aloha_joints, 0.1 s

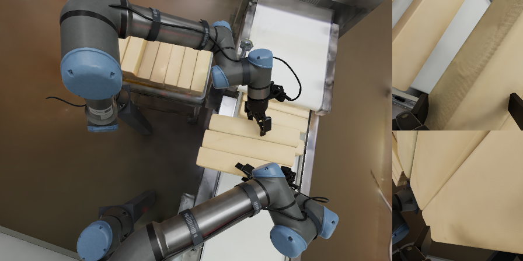R joints -74 -120 -73 -105 129 -31, 553 -113 234, -52 50 -70, 38 -60 -71, 88. L joints -87 -110 -95 -55 53 -17, 653 53 218, 17 -59 -79, 22 -76 62, 88. Camera 343 -76 969, 7 19 -98, 99 -9 6
[-1.511, -1.927, -1.654, -0.964, 0.929, -0.292, 1.00, -1.288, -2.087, -1.275, -1.829, 2.246, -0.544, 1.00]

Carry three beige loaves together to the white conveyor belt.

[-1.533, -1.952, -1.636, -0.943, 0.927, -0.314, 1.00, -1.305, -2.104, -1.256, -1.839, 2.244, -0.567, 0.99]
